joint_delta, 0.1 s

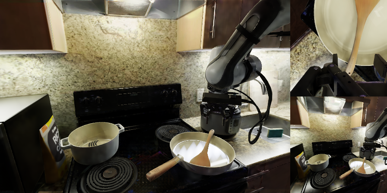R joints -16 -14 -2 -157 -11 150 45, 396 -135 231, 7 -12 -99, 79 62 -2, 63. Camera -4 434 534, 86 -44 -26, -46 -89 -3

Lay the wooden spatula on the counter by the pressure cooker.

R475533536498447546619499
